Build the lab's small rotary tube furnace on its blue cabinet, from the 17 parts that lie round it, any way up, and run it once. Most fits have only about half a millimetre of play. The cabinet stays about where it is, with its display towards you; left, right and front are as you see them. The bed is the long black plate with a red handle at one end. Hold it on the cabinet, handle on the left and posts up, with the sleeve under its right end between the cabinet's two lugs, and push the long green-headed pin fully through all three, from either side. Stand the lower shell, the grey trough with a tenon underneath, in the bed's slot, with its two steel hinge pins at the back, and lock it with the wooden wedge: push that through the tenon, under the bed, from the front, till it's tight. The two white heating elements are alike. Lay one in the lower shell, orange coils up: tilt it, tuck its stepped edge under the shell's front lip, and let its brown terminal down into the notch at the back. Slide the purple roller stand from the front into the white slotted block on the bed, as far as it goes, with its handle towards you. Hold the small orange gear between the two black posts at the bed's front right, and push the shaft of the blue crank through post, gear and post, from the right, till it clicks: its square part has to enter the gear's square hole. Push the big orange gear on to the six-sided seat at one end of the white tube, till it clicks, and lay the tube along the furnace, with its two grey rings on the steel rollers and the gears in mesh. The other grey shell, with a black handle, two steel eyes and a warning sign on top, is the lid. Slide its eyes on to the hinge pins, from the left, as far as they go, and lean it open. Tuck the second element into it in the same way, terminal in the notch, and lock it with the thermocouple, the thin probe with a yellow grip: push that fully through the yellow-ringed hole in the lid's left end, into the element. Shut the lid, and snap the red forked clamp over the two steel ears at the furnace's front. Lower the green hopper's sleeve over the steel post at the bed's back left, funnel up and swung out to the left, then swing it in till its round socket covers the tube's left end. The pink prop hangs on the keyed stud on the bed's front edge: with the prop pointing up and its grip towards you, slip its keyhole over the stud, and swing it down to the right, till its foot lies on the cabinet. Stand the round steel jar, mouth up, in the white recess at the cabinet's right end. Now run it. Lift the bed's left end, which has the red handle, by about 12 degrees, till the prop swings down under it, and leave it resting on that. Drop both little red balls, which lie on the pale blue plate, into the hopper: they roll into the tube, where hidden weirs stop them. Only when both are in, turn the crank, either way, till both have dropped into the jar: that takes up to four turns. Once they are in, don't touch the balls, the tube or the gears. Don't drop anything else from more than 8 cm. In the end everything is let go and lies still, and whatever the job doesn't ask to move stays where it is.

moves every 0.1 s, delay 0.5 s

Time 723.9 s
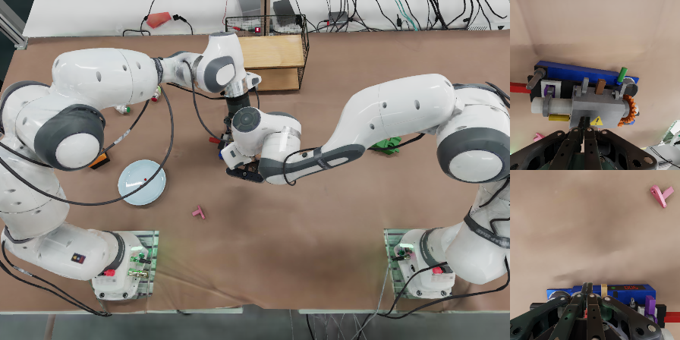C570 R496736337501600500403501526001e599617311 L490725363514588455599485500000e405612316

R501502507 L497505497
R501502507 L497505497
R501502507 L497505497
R501502507 L497505497
R501502507 L497505497
R501502507 L497505497
R499502498 L497505497
R496502489502501500500 L497505497
R494503484508500498500 L497505497
R492504479514500497500 L497505497
R488510477522500495500 L497505497
R485513475526500494500 L497505497
R485517480529499494500 L497505497
R484520486529499495500 L497505497
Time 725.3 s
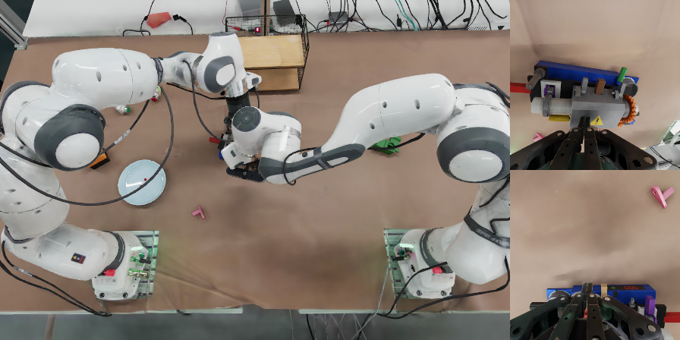C570 R496736337501600500403501526001e598617310 L490725362514588455599485500000e405612316

R482523494529499495500 L497505497
R481525498528500495500 L497505497
R480524504527500496500 L497505497
R480522506525499497500 L497505497
